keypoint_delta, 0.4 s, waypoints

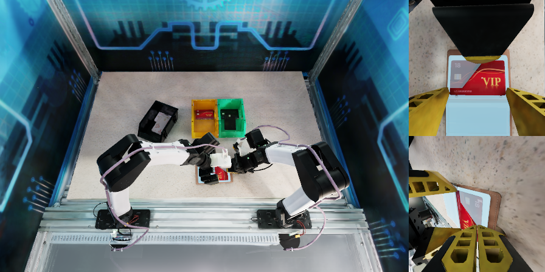R 107 924 369, -68 73 -6, 72 69 7, 0. L 52 921 370, 49 87 2, 6 -1 -100, 84. Camera 942, 0 87 50, 100 -1 0

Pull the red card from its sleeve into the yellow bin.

R507514497519518502522515502 L480489497492506509491503498
